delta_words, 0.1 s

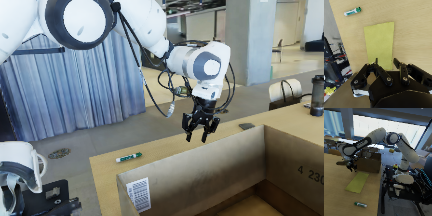R 102 383 728, -25 97 -7, 92 26 28, 60. Camera 543, -2 33 94, 100 6 0

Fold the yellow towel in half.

done
